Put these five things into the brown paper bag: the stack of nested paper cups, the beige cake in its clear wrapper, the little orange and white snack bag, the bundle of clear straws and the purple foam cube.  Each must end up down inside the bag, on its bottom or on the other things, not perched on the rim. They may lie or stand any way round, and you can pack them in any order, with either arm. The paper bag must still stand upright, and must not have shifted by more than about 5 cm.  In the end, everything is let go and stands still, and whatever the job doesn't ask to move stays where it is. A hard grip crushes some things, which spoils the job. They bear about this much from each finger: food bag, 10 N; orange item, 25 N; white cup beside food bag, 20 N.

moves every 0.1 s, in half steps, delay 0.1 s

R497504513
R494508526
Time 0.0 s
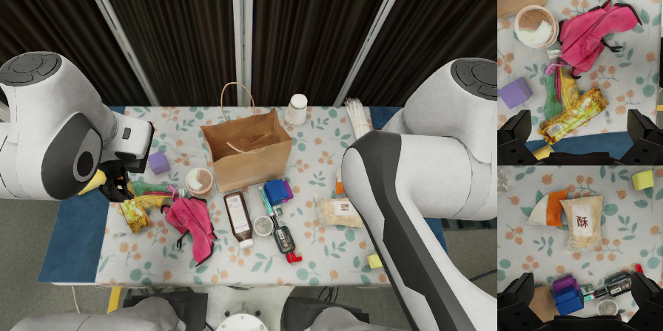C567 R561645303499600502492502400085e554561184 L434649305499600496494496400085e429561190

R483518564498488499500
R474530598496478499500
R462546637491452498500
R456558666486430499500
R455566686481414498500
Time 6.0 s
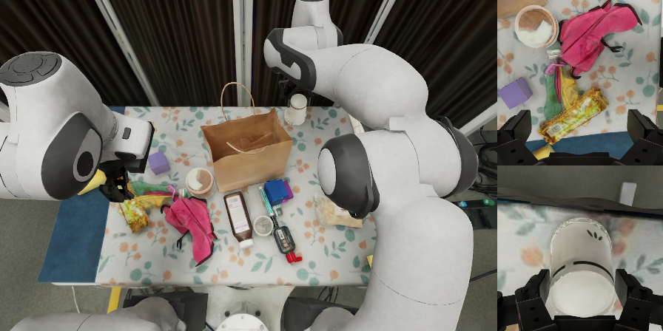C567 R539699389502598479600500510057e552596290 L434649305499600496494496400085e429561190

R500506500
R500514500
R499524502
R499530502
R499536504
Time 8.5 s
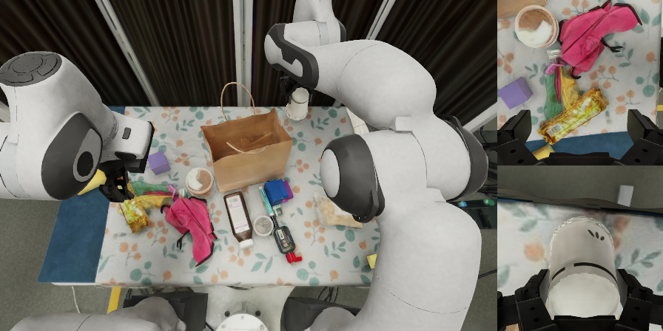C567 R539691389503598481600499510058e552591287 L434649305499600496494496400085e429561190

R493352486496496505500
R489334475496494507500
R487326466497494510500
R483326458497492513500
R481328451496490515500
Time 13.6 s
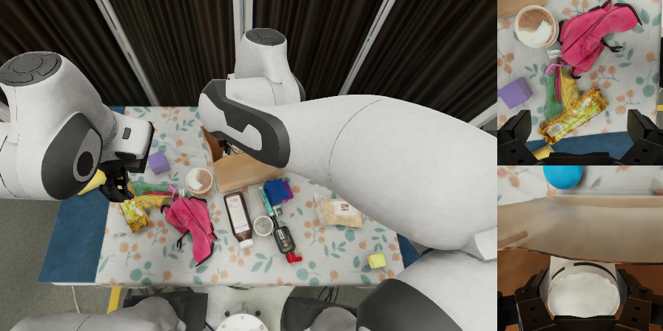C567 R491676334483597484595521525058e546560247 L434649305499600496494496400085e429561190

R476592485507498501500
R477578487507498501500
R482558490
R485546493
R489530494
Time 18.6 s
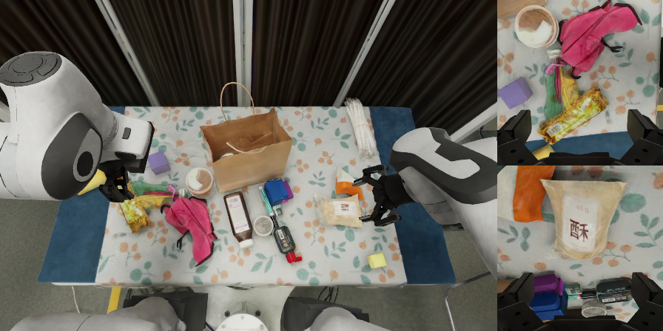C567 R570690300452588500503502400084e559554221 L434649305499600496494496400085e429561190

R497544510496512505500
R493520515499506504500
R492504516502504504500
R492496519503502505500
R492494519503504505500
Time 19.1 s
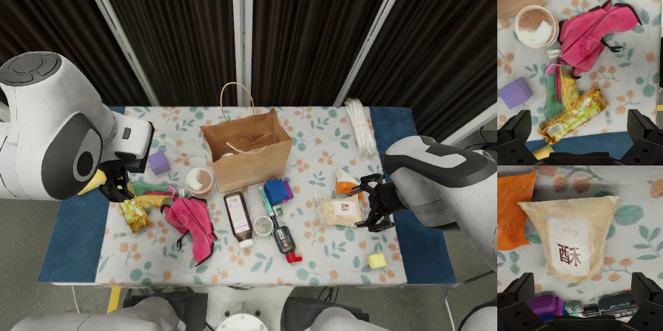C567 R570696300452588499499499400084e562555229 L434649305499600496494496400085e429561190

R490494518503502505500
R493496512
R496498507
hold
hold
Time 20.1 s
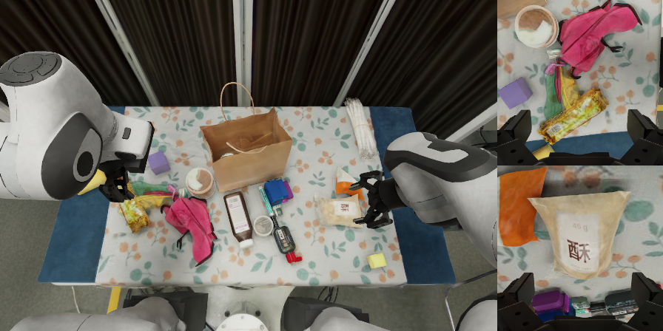C567 R569696302450587501498500400084e562555230 L434649305499600496494496400085e429561190

hold
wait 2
R496508499501502506500
R492516501500502513500
R484534500500500531500
R480550499501500550500
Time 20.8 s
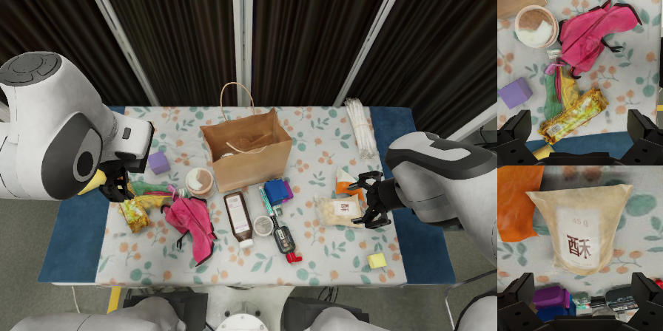C567 R567696302444583502497501400084e564556234 L434649305499600496494496400085e429561190

R480562502500500560500
R486572504498500566500
R492572506498498550500
R494570508498498534500
R491560508499498517500
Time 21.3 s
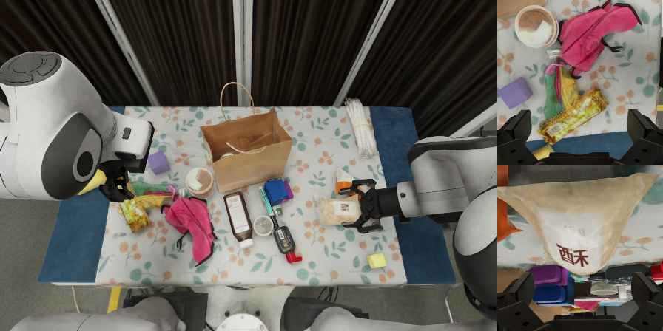C567 R563706301419559503497500400084e573563252 L434649305499600496494496400085e429561190

R485548509500498510500
R482536506
R482528506
R487520503
R494514501
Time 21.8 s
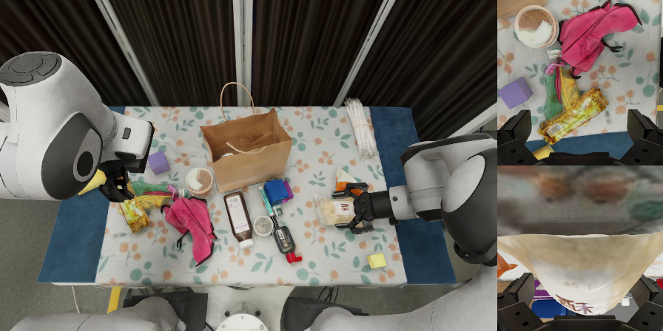C567 R560713302417555502498500400084e577570262 L434649305499600496494496400085e429561190

R497508500498500499491
R497506500498500499491
R498506499498500499494
R497506497
R497506497
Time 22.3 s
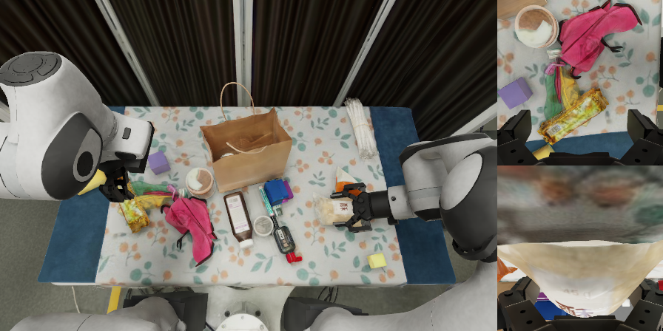C567 R560713302417555502498500400075e577570263 L434649305499600496494496400085e429561190

R500506497
R501506498
R503506497
R503506497
R503506497
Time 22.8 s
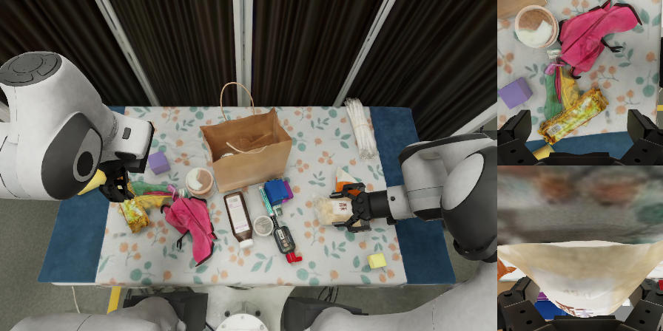C567 R559713303416555502498500400076e578570263 L434649305499600496494496400085e429561190

R503506497
R503506497
R503506497
R503506497
R503506497
R503506497
R503504497
R503504497
R501492496
R499478494
R498456493
R495434491
R490404490503496497500
R487382487503494497500
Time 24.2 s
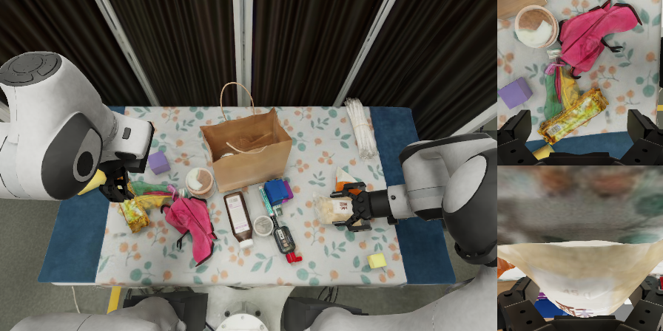C567 R560710303417556502497499400076e576568259 L434649305499600496494496400085e429561190

R476350491507476495500
R467328493512460492500
R455322504517440486500
R446324515521428481500
R440332526523420478500
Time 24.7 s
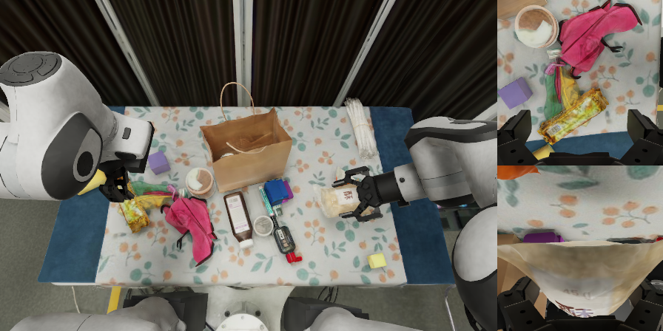C567 R556686305422562487522507403076e567559243 L434649305499600496494496400085e429561190

R441340531525418476500
R445348532527418473500
R449354533527420473500
R451362532530420473500
R451368532533420473500
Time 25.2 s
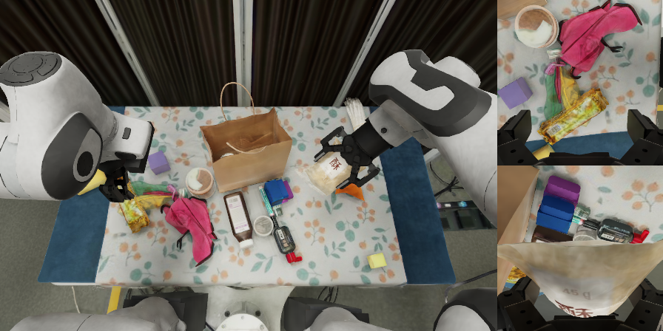C567 R543661316447578468568516428076e558555232 L434649305499600496494496400085e429561190

R446380531536422472500
R445388530539422472500
R439400527540424471500
R433410528543424470500
R426426530547426471500
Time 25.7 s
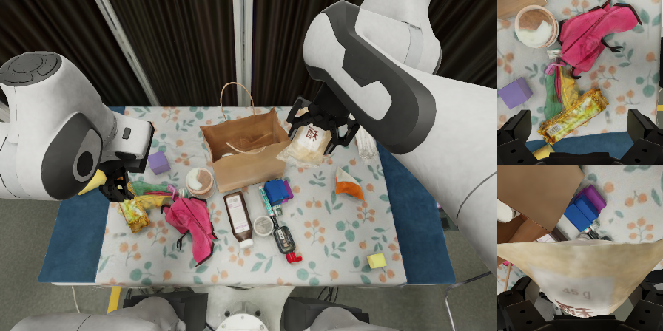C567 R528643325478594472595515473076e553554226 L434649305499600496494496400085e429561190

R421436533550428471500
R414450533551432472500
R408458533553434474500
R406470529545448477500
R410480524537458481500
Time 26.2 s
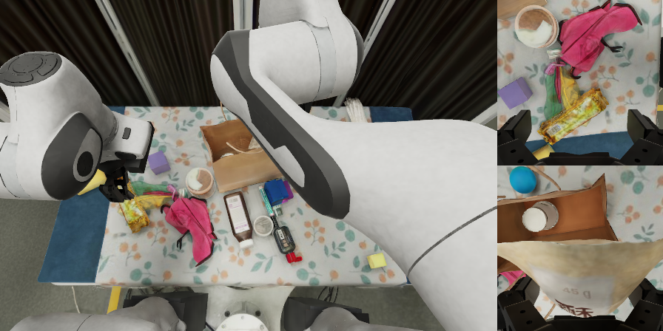C567 R506635333499600500599501517076e549554222 L434649305499600496494496400085e429561190

R438490516521474487500
R460496514513486490500
R490496512506496492500
R505494512502500494500
R512488510502502494500
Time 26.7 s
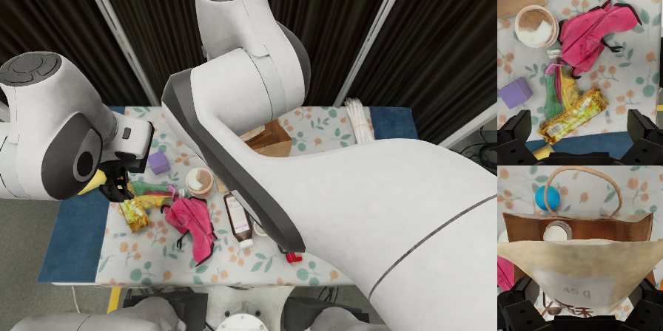C567 R495636335502600509596496529076e548554222 L434649305499600496494496400085e429561190

R512486507502502494500
R513484506502502494500
R515484504502502494500
R513486500
R510490498
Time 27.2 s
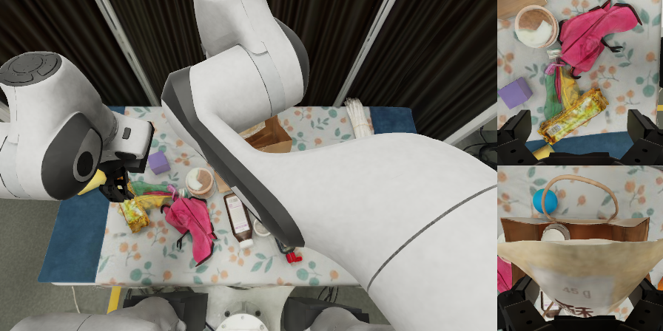C567 R496635336503599511596494528076e548554223 L434649305499600496494496400085e429561190

R508494494
R505498491
R504498493
R502500494
R501498496
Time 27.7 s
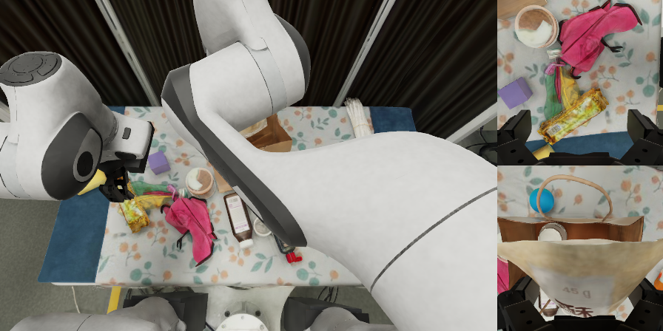C567 R497634336504599510596493528076e548554223 L434649305499600496494496400085e429561190

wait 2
R503512500
R503528500
R506560502
R507590504502498501500
R506612508
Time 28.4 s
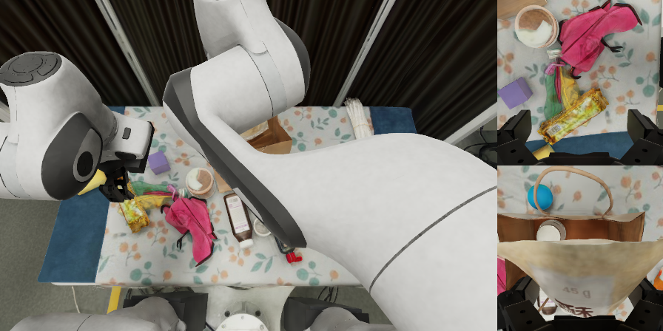C567 R498638335505599509596493528076e548554224 L434649305499600496494496400085e429561190

R505624509502498501500
R505626509497498500500
R505624509494498501500
R504620511494498501500
R505620512494500501500
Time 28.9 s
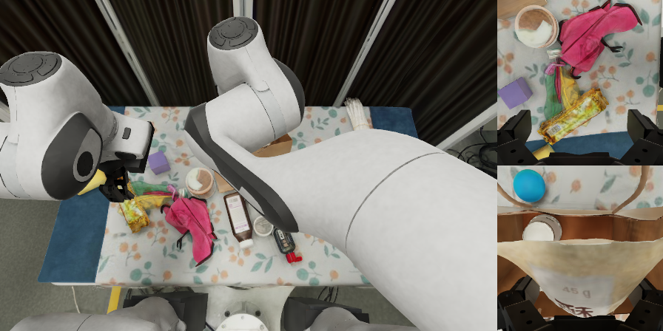C567 R500659335507600505595492529076e547555232 L434649305499600496494496400085e429561190

R505620512494500501500
R505620512
R504620514497500503500
R503618513497500503500
R503602513
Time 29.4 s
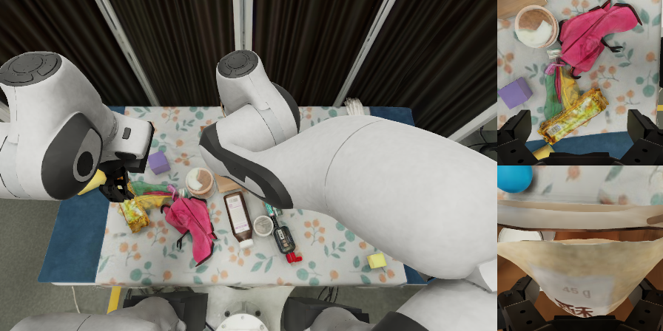C567 R502679335508600501595492530076e546558243 L434649305499600496494496400085e429561190

R501586511
R498568512
R498554509
R496538507
R495524506
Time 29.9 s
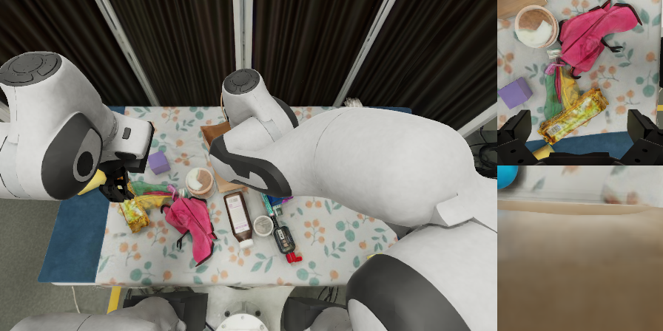C567 R503691336508600499595492530076e546561251 L434649305499600496494496400085e429561190

R495516506503500503509
R495512506503500503509
R493512505503500503506
R493512505
R495512503
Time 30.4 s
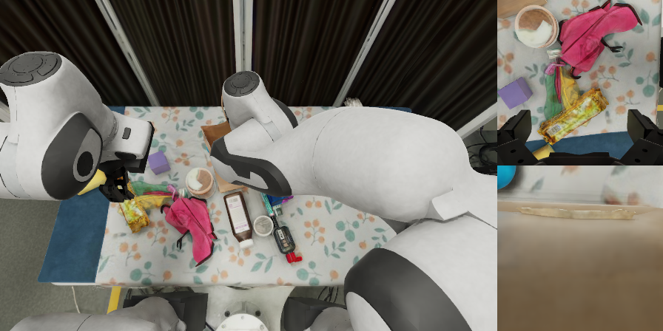C567 R503691337508600500595492530085e546562252 L434649305499600496494496400085e429561190

R497510500
R498508499
hold
hold
hold
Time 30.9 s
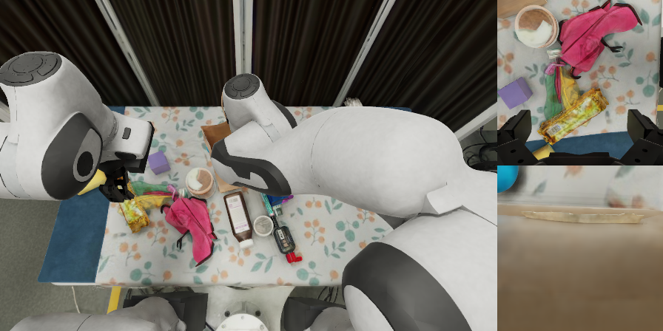C567 R502693337507600500595493530085e545562253 L434649305499600496494496400085e429561190

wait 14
R500484500 L497508510
R497472500 L495514519
R493444499 L487534547500492500500
R488422495497500503500 L479552573502486501500
R482390493 L469576604502472501500
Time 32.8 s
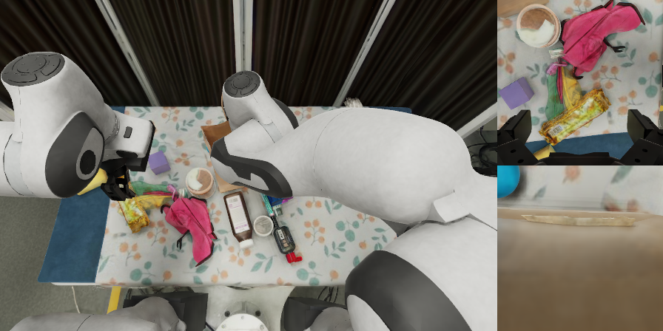C567 R502686338507600503595492529085e546560248 L433653310500600497497497400085e430559199

R478364492493500505500 L463592627502462501500
R475344492493498505500 L458604642500456500500
R474334491493496505500 L459612650500452500500
R475334490492496506500 L464626638500450500500
R473336488492496506500 L469640625500448500500
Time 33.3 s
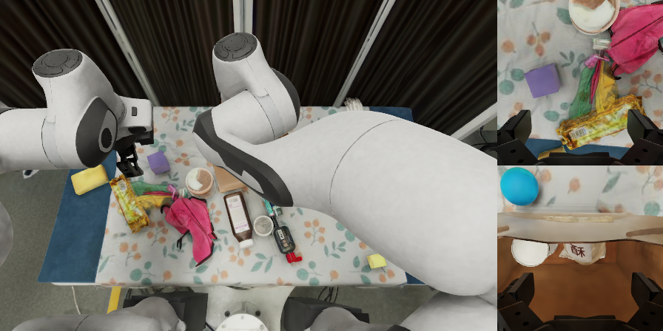C567 R499661338506600504596493528085e547556237 L427669330500600500521500402085e431555222

R481350479491496511500 L479640594500454500500
R486362470490494512500 L487634567501462498500
R491396470490494512500 L493602543501474498500
R493424474491494511500 L496572530501484498500
R492458481491494508500 L498538524501490498500
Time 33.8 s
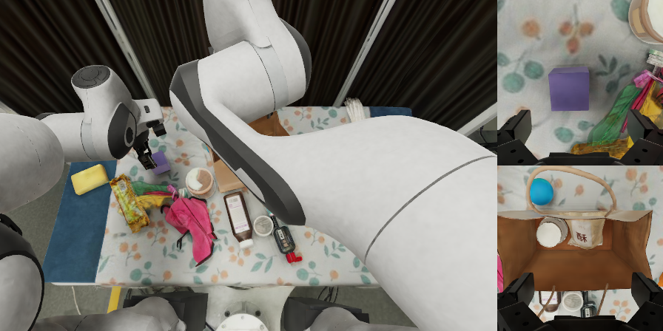C567 R498637335503600504596496527085e548555227 L424693339499600499540499409085e430557247

R491480485489494507500 L498514522504492498500
R489492488491494505500 L498502519504494498500
R488496493491494505500 L499498517504496498500
R488496493491494505500 L499500514
R488496493491494505500 L500500513
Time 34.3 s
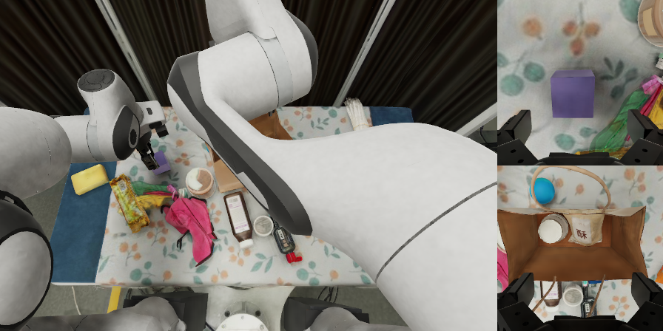C567 R499635334502600503596497528085e548554224 L424694341500600499542499409085e430558250

R488494495492496506500 L500502510
R492496501495498503500 L499502507
R495498503 L499504504
R495502503 L500504503
R496504502
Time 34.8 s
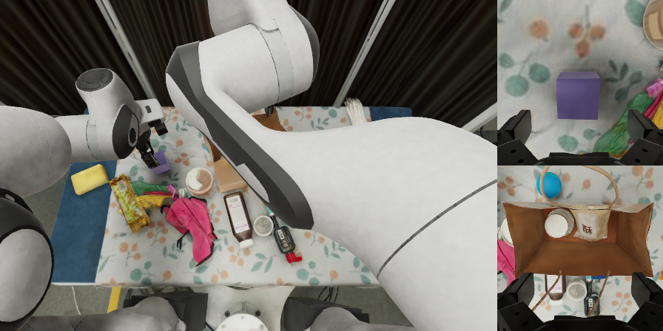C567 R498634333500600500596500530085e548554225 L424694342500600500543500410085e430558251

hold
hold
hold
hold
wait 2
R512498495 L500508500500500500485
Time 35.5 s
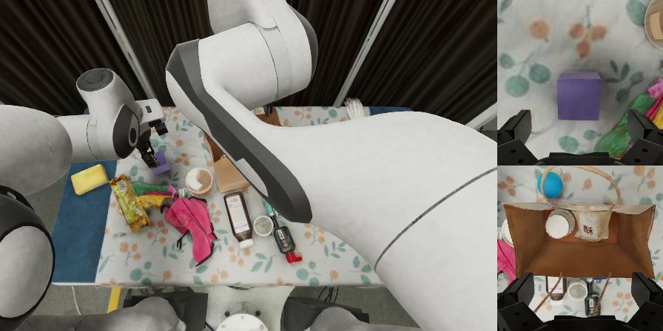C567 R497634334500600500595500530085e548554226 L424695342500600500543500410085e430558252

R526498493 L500520500500500500485
R561502486497510503500 L500544500500502500488
R593506478495518509500 L498564499
R630518467489542517500 L498568499
R654526461484564526500 L498566496
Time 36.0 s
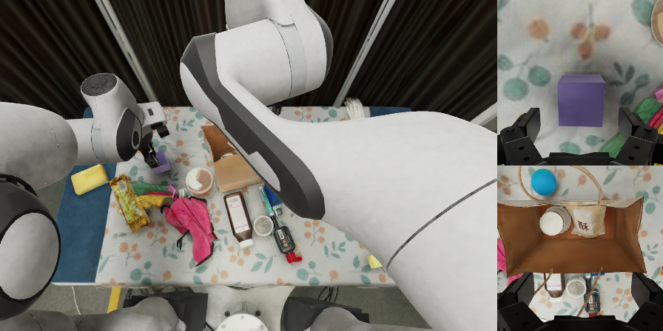C567 R506635333496600496598505521085e550554224 L424701343500600500543500410070e429560256

R661540456481582529500 L498556496
R659550455479594529500 L498548499
R643562455477602528500 L498538499
R629570456477604528500 L500534500
R620578461478606526500 L499522502500504500466
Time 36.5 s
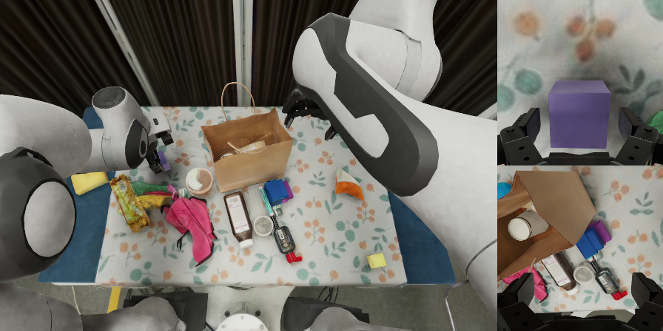C567 R535643328472595489590523464085e554554218 L424710342500600500543500410070e429563263

R616584469479608522500 L499512502500504500466
R615594473479610519500 L500504503500504500469
R614600475479612516500 L500500503500504500479
R611604475477612515500 L500500503500504500487
R612608478476612514500 L500500500500504500490
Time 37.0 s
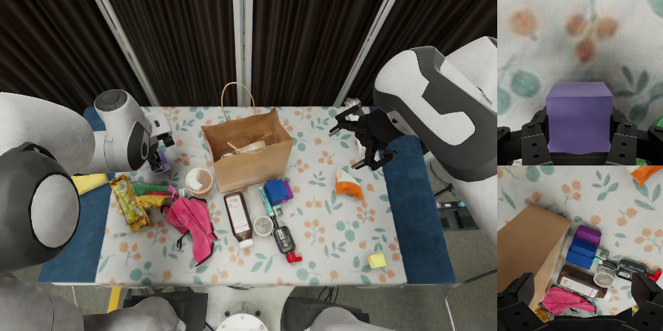C567 R557658323453588501542523412085e557554218 L424711342500600500543500410045e429564265

R607612480474610512500 L500502500500504500491
R605614483474610510500 L500502500500502500491
R590622486474608510500
R578630487472606508500
R557632487476586507500
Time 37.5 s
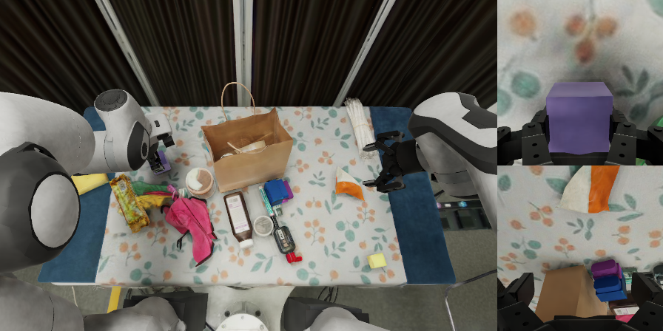C567 R576680321452585522469508405085e561554226 L424711342500600500542500409045e429564265

R541634487479568503500
R527612489484544500500
R518590491490526497500
R512556495494512495500
R510532498498506493500
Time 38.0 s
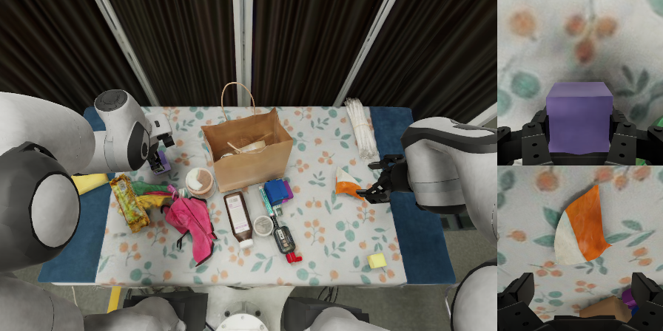C567 R579696320455585526448499415085e564556236 L424712342500600500542500409045e429564265

R510516500498504493500
R512510502501502493500
R510510500501502493500
R510510498499502494500
R505510497
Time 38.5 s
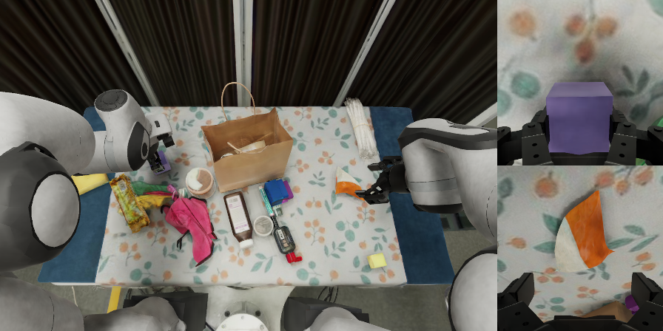C567 R580696321456586527447499415085e565557238 L424712342500600500542500409045e429564265

R504510495
R501508496
R501504496
hold
hold
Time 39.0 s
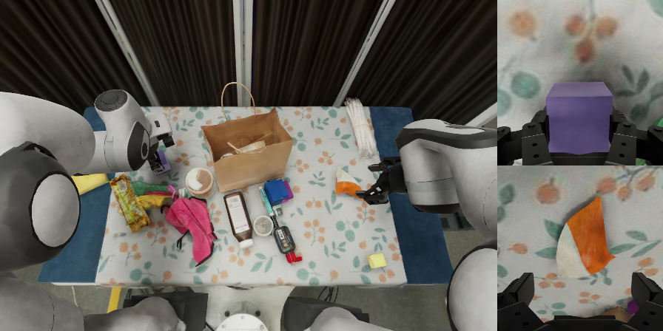C567 R580698320457587526447499416085e565557239 L424712342500600500542500409045e429564264

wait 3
L500488500
L500474500
L500452500
L500430497
L502406491
L503386487497496500490
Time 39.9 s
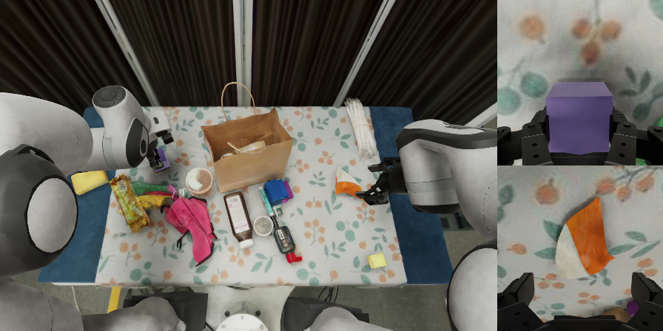C567 R580698320457587526447499415085e565557239 L424705344500600501542501409045e429562259

L512358482498482499490
L522338479497468497490
L542322475498450496490
L558316470498440496490
L572318466498434496490
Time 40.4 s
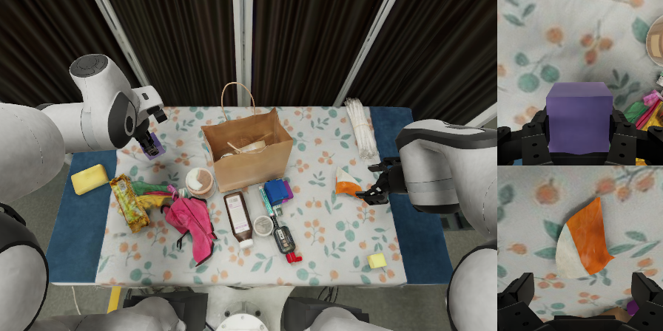C567 R580698320457587526447500415085e565557239 L428680345502600501559500420045e431556244

L579324464498430496490
L586334462497426497490
L590340463494424498490
L603356463494422498490
L613368463493420499490
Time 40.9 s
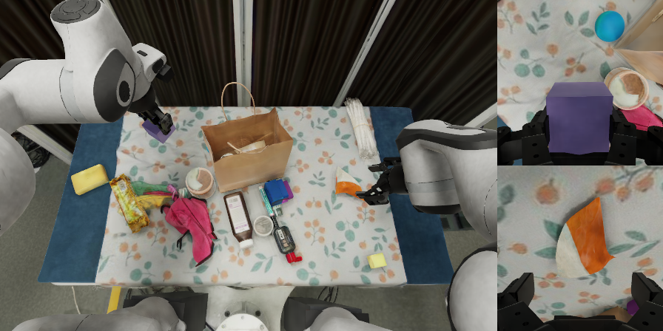C567 R581698320457586527447500415085e565557238 L447647342505600503591497458045e434554226

L619394466493422502490
L620416467492424504490
L621440470492428504490
L619458471492430504490
L620476474492436506490
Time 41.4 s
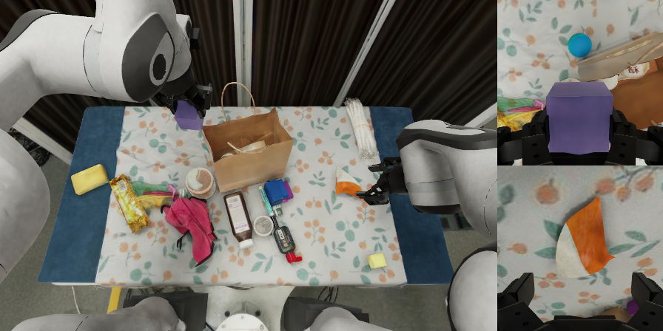C567 R581698320457586527447500415085e565557238 L470634338504600503600496498045e437554222

L623488477492440506490
L617500480492452506490
L612508483492462506490
L583508488495474506490
L555506493495484506490
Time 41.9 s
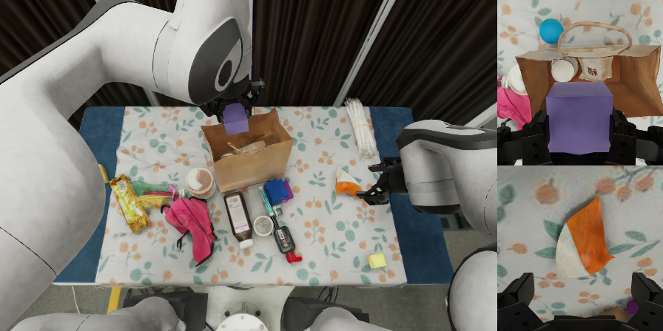C567 R581698320457586527447500415085e565557238 L494635335503600501597497525045e440554227

L521500497496490507490
L500496500498492509490
L488494498500494510490
L485492496500496510490
L484492494500496510490
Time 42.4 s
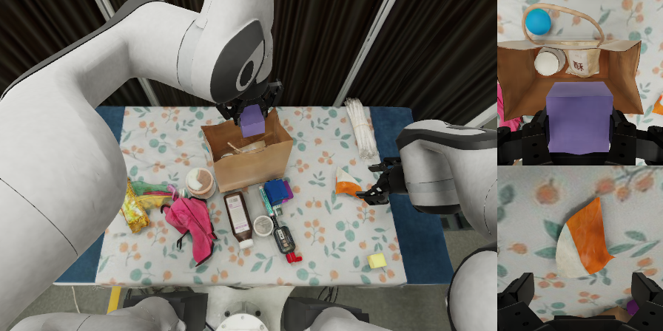C567 R581698320457586527447500415085e565557238 L499636335504600500596496527045e441554230

L484492494500496510490
L488494495501496508490
L493496496
L497498495
L498498496
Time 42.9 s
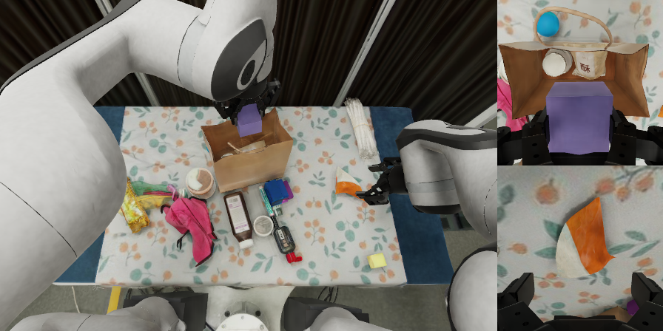C567 R581698320457586527447500415085e565557238 L497635335500600500596500529045e441555231

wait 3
L497512500
L499524502
L499556507497500497490
L500584510494500498490
L503608515
L504618517
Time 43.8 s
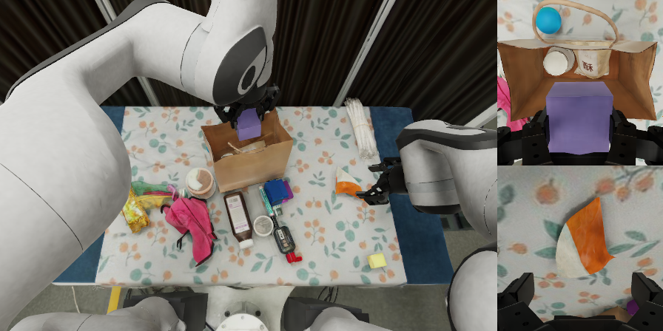C567 R581698320457586527447500415085e565557238 L497642335499600497596501529045e441555233

L506620515498500496490
L507618511
L508616506
L507614504
L510614500
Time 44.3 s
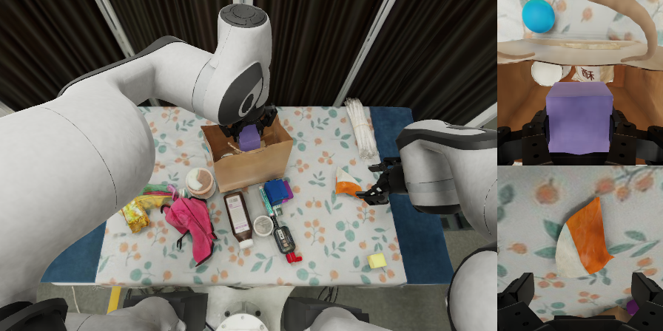C567 R580698320457586527447500415085e565557238 L497662336500600495596501529045e441556242

L508612499500500497490
L508610499
L507610501
L507594504
L506580502
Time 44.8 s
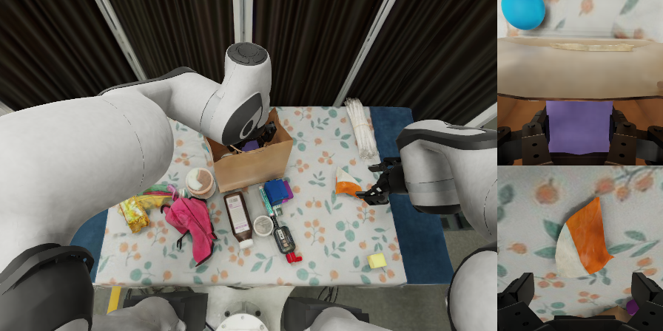C567 R580698320457586527447500415085e565557238 L498681336500600494596502529045e442559251

L505562504
L503550503
L502534504
L499524504
L497516503504498498517
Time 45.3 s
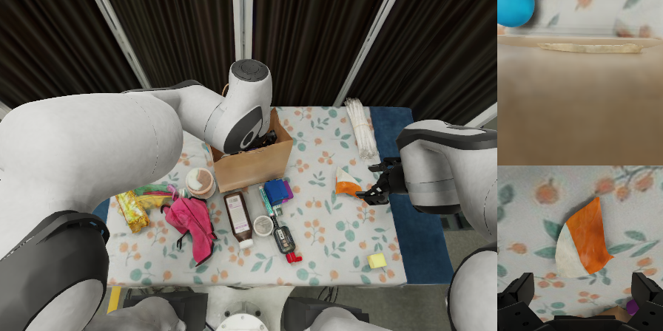C567 R580698320457586527447500415085e565557238 L499688335500600493596502529045e443561257

L496512505504498498517
L497512503504500498517
L496512502501500498508
L497510500
L500506500
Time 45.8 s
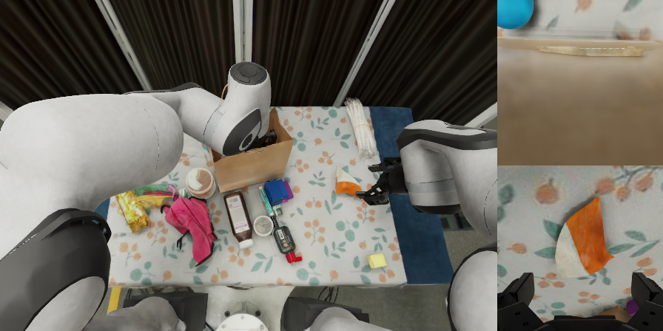C567 R580698320457586527447500415085e565557238 L499689336501600494596501529062e443561257

hold
hold
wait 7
R496508502503500503500 L499484502
R493516505505500507500 L497470503
R487534510513500521500 L495440503
